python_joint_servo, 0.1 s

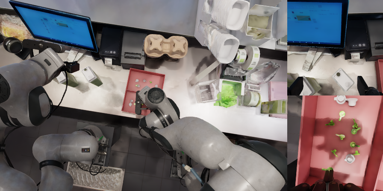R joints 39 2 10 -159 6 156 -54, 233 -32 59, -9 -2 -100, 99 11 -9, 4. L joints 8 -63 3 -162 -1 126 11, 348 366 395, 46 2 -89, 0 -100 -3, 89. Camera 183 15 1104, 11 2 -99, 16 -99 0
right.servo_j([0.680, 0.029, 0.167, -2.782, 0.105, 2.727, -0.942])
right.gripper.move(0.004)
left.servo_j([0.145, -1.098, 0.055, -2.829, -0.015, 2.206, 0.192])
left.gripper.move(0.089)

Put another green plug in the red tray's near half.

right.servo_j([0.674, 0.106, 0.177, -2.786, 0.149, 2.830, -0.993])
right.gripper.move(0.000)
